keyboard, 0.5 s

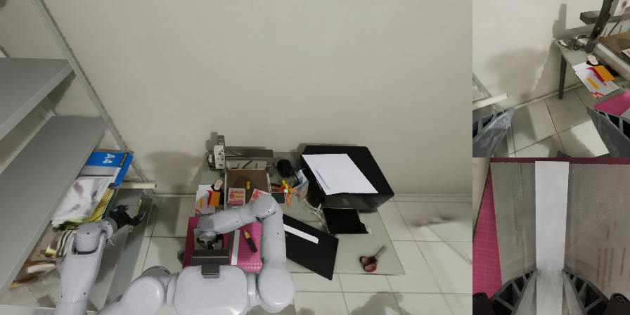R -111 1203 337, 0 100 0, -99 0 -17, 26. L -461 951 420, 28 61 74, 93 0 -36, 83. Camera 1219, 2 78 63, 100 -2 0

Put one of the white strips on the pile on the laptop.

R> r33 x3
